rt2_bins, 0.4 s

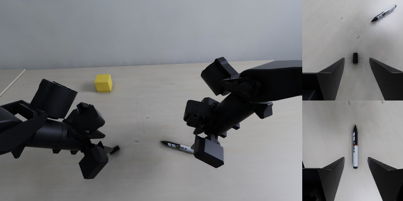R 225 -145 69, 9 34 -93, 94 -33 -3, 48. L 221 115 68, 33 -49 -81, -83 -56 1, 50. Camera -6 -24 456, 71 1 -70, -1 -100 -2

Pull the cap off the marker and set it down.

0 128 122 150 127 130 129 89 123 137 148 128 129 129 89
